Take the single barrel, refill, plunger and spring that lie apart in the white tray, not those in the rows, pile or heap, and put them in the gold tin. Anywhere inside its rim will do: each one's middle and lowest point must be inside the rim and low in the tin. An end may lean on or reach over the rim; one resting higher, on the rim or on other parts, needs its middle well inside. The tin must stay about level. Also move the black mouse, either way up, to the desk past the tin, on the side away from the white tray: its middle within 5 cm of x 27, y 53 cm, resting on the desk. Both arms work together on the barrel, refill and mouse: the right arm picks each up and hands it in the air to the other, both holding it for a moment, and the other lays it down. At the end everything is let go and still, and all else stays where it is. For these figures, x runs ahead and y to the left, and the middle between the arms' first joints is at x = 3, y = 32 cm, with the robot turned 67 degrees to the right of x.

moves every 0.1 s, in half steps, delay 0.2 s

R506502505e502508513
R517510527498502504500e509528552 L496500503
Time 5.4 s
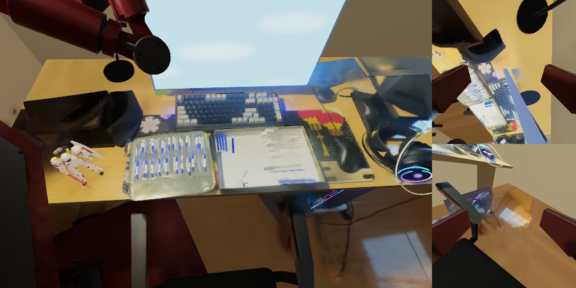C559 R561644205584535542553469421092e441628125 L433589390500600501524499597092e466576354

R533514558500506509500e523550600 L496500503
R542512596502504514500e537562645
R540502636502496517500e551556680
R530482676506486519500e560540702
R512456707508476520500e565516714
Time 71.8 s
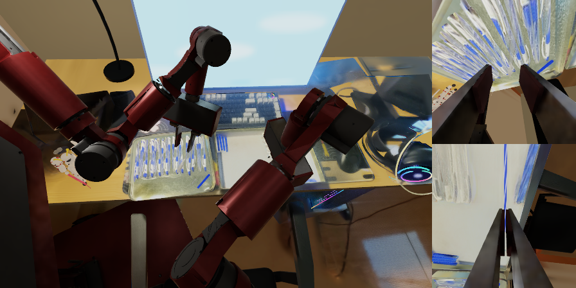C559 R548642311509600500531497405001e497587248 L481636328480588457591501459034e445606311

R429502481498450504500e454552485
R422498482499448502500e453548482
R416494484502446501500e449548480
R413492486504444502500e451542481
R411490485504448502500e453538482
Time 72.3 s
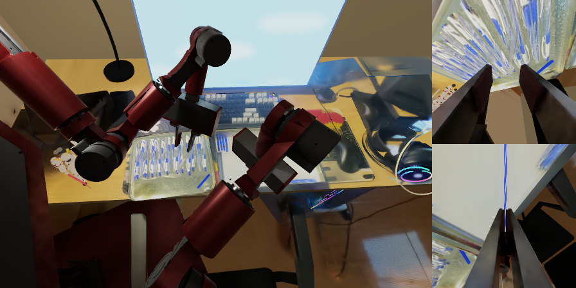C559 R529641306507600504572498431001e485600244 L481636328480588457591501459034e445606311

R413490484504450502500e456534481
R421490486502454501500e461528484
R435490486503464499500e466520487
R449492489504472500500e474516489
R470496493502484501500e486510493
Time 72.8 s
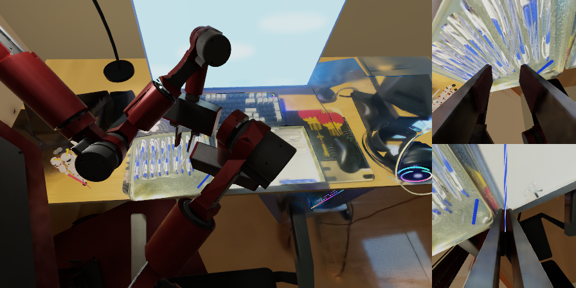C559 R508638302504599509595499469001e475608240 L481636328480588457591501459034e445606311

R490498497e496502500
hold
hold
hold
hold
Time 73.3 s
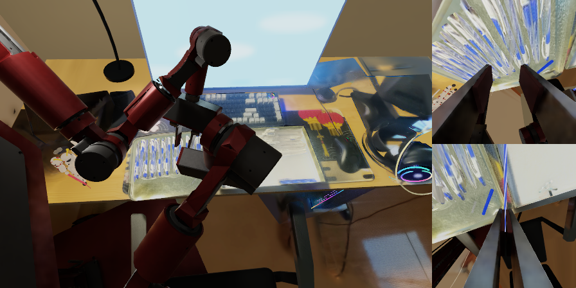C559 R504637301503599510597500476001e472610238 L481636328480588457591501459034e445605311

L509500500501498498500e502498501
L531496496501494498500e509494509
L558490487501492498500e519488516
L577486481502490496500e523484521
L583482475502486496500e524480524
L581480470500484500500e526478525
L570480469499486502500e524478524
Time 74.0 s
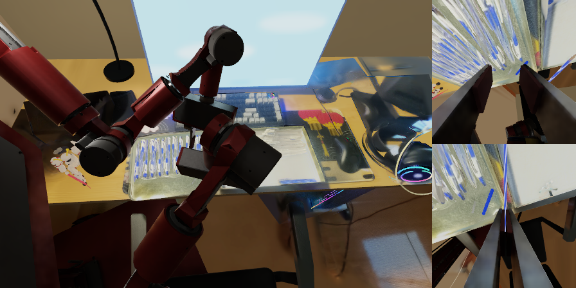C559 R504637301503599510597500476001e472610238 L496634323485589456595500468034e449602314

L552482473497490501500e519482519
L532488483497494501500e512490511
L512494495e504496505
hold
hold
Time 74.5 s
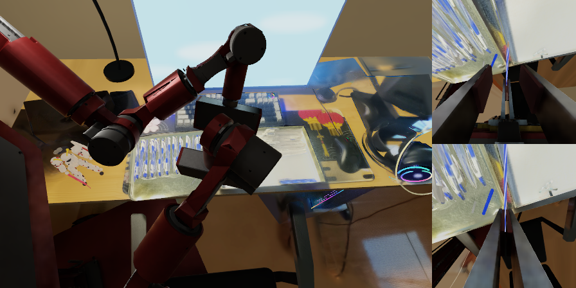C559 R504637301503599510597500476001e472610238 L508630317488588454597501476034e453598318

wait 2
L499506497
L499512493
L499512493
L498510495
L498510495
L500510496
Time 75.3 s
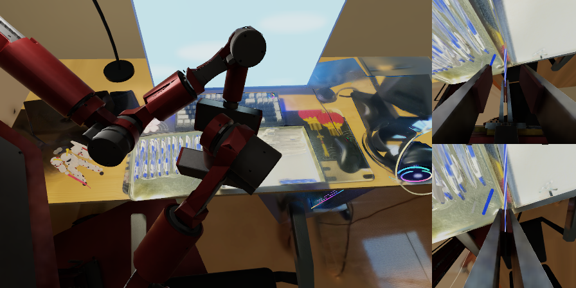C559 R504637301503599510597500476001e472610238 L508632316488588454597500476034e453599318

L500508496
L500508496
L499508497
L497506496
L497506496
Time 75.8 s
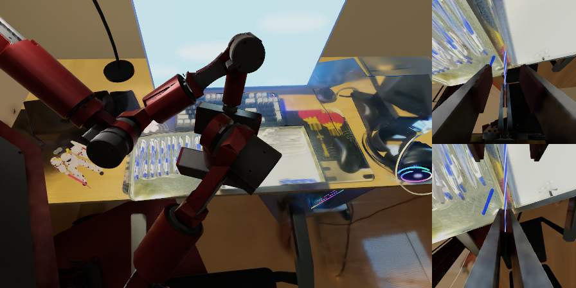C559 R504637301503599510597500476001e472610238 L508634316488588454597501476034e452600318

L499506497
L501504498
L501502498
L499504497
L499504497
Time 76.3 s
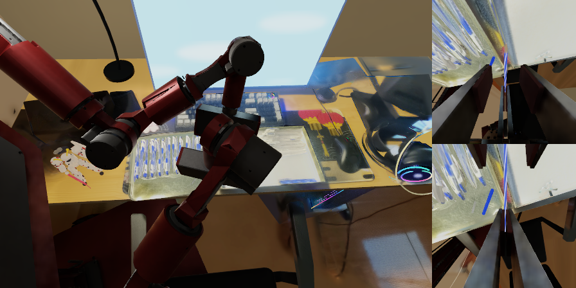C559 R504637301503599510597500476001e472610238 L508635315488588454597501476034e451601318

L499504497
L499504497e495510506
L499506497e495510506
L499506497
L499504497
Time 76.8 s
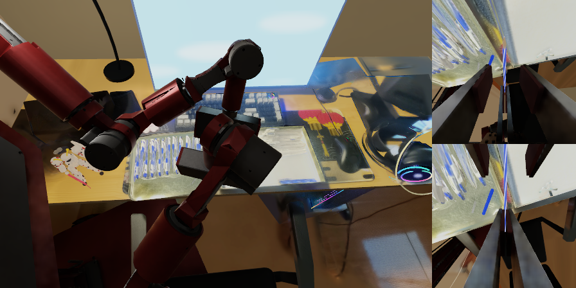C559 R504637301503599510597500476001e472610238 L508636314488588454597500475034e451601317

L500504500
L500504500
L501502498500500500495
L500500500500500500495
L498500499500500500489
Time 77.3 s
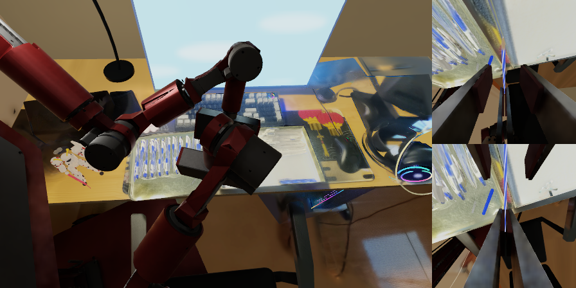C559 R504637301503599510597500476001e472610238 L508637313488588454597500476032e450602318

L500500500500500500489
L500500500500500500489
L500500500500500500489
L500500500500500500491
L500500500500500500493
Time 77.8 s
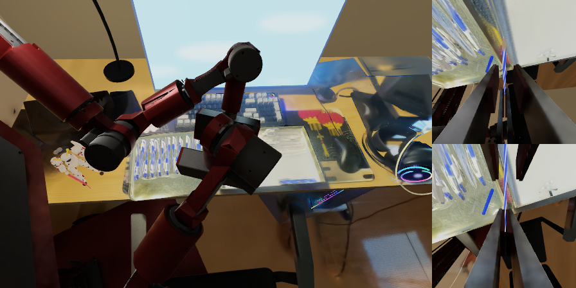C559 R504637301503599510597500476001e472610238 L508637313488588454597500476014e450602317

L500500500500500500495
L500500500500500500495
hold
hold
hold
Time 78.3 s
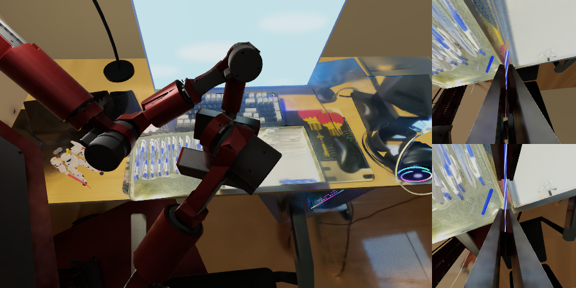C559 R504637301503599510597499475001e472610238 L508637313488588454597501476002e450602317

L500500500500500500505
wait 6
R500500500500500500530
R500500500500500500530
R500500500500500500511
hold
hold
hold
hold
hold
R499494497
R498486495
R498482495
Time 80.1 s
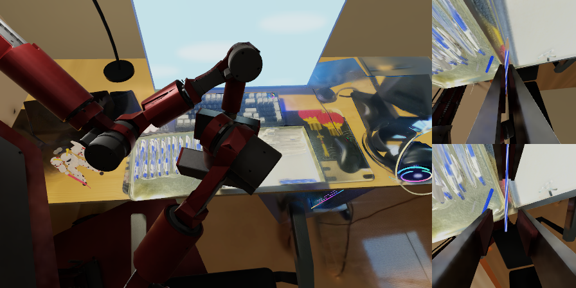C559 R504637301503599510597500476031e472610239 L508637313488588454597501476002e450602317

R498482495
R498482495500500500504
R499482493
R498482495
R500482496
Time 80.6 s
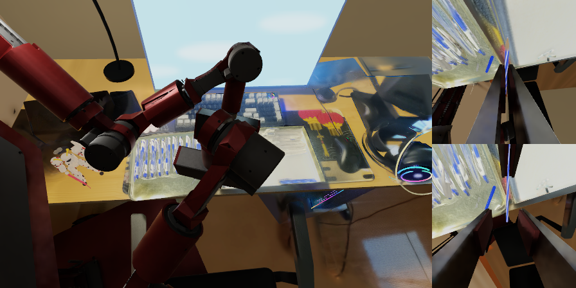C559 R503632299503599510597500476034e473609239 L508637313488588454597501476002e450602317

R499490497
hold
hold
hold
L490500506501502498500e497504496
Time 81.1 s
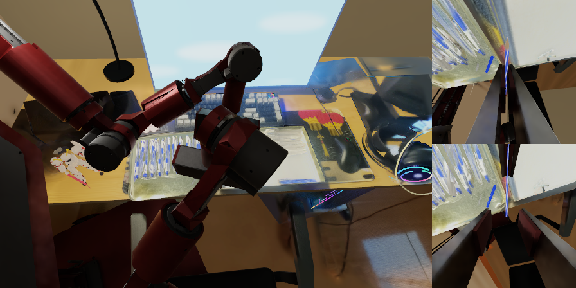C559 R503630299503599510597500476034e473608240 L508637313488588454597501476002e450603317

L467502521501510498500e490510493
L440506534502520501500e485514490
L426506538502522501500e481516488
L430504531499518502500e481516488
L450502519499512502500e488510492
L480500508e496504495
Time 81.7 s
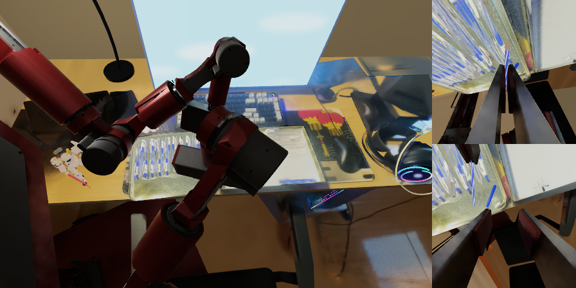C559 R503630299503599510597500476034e473608240 L493638322482589458592500461002e447605316

hold
hold
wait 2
R509496500503500499507 L500508500
R517492502508502497507 L500518500
R521492504511502497507 L500520500
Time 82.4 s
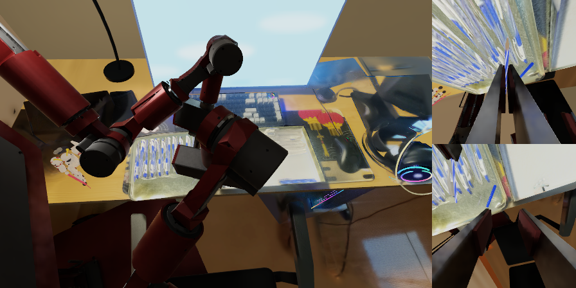C559 R504630299503599511597500476039e473608240 L491639323481589458591501460002e446607315

R521492504510502498506 L500520500
R521492502508502497507 L498520499
R521492504508502497505 L498520499
R521490504508502497507 L500512500500500500517
R519490503508502497506 L500504500500500500517
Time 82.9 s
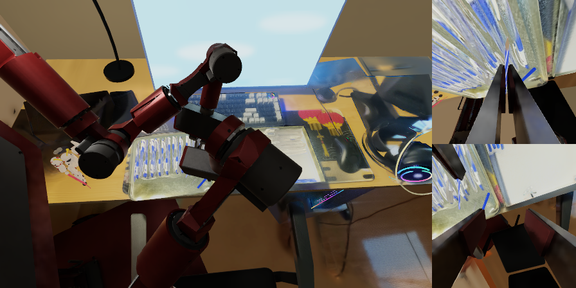C559 R509627300506598519597499474051e475610239 L491644322481588457592500460002e444608315

R519492503510502498506 L500500500500500500505
R521492504510502498505
R521492504508502497507 L500492500
R521492504509502496506 L500484500
R521492502511502497507 L500480500500500500516
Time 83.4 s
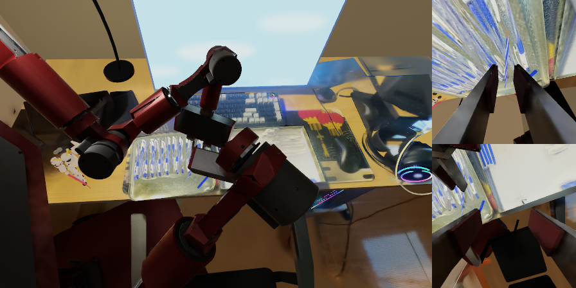C559 R514625301508596527596500473065e476611237 L491644322481588457591501460019e444608315

R520492501508502497505 L502480501500500500516
R511494501 L502488501
R510494503504500500505 L500490500500500500529
R514494503507500499505 L500486500500500500529
R512496502505502498500 L500486500500500500507
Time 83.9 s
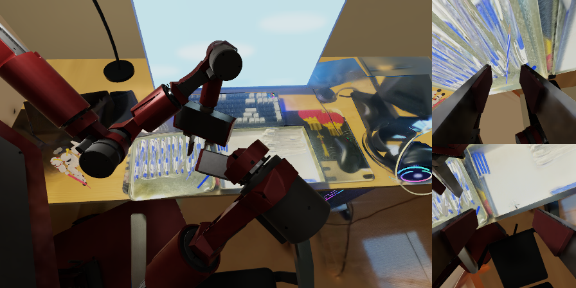C559 R518623301510594533596500472075e477612236 L490641323480588458591501459057e445607315

R511496501505502498506 L500488500500500500528
R511494501505500498506 L500488500500500500528
R511494501505500498500 L500488500500500500507
R510496503 L500490500
R508498502503502499505 L500496500
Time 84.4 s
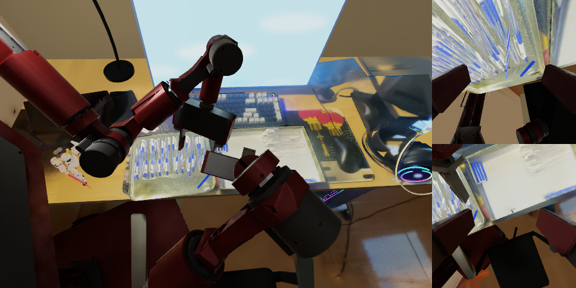C559 R521621302512592538596500471082e478612235 L490637323480588458591501458093e446606315

R508498502503502499505
R508496502503500499500
R506498501504500500500
R504498500
R504498500
